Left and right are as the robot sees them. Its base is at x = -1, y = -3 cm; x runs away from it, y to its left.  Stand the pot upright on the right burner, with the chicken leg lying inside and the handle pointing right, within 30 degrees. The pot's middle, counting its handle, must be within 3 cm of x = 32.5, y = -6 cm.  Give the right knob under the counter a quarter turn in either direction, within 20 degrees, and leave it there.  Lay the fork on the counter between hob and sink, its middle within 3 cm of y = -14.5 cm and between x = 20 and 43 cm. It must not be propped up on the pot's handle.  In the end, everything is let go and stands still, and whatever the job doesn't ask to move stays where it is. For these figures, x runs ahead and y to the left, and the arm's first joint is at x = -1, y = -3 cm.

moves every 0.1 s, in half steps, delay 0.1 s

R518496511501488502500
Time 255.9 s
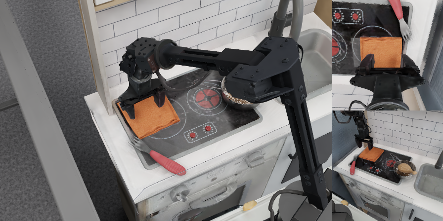C555 R494682378503600496412501452056

R533490517501474502500
R545490526501470502500
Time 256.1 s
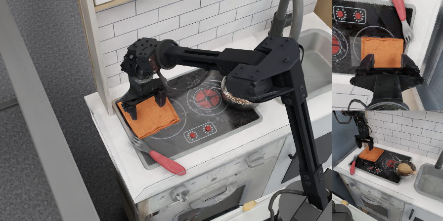C555 R497682379505600495418501443056

R546490531501468504500
R546496528501468504500
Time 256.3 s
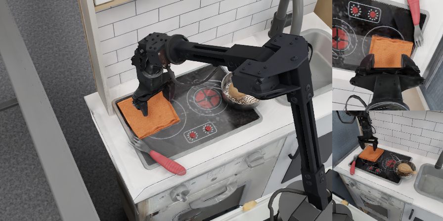C555 R502681383504600495426500433056

R546496528502468503500
R548494527502468503494
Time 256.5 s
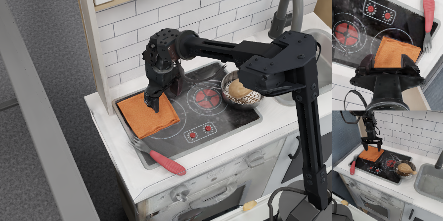C555 R506682385504600496436499424056

R545494526502468503494
R545496526504470502495
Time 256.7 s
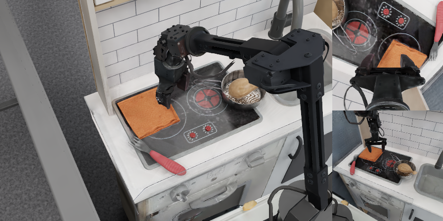C555 R511681388504600496446499416051

R546496528504468502500
R546496528501468502500
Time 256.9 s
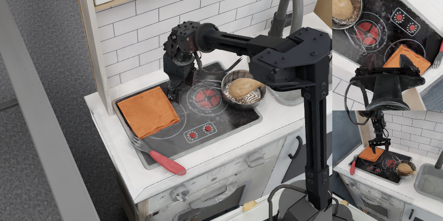C555 R515681391503600497458499409050

R547496529501468502500
R545502526501472502500
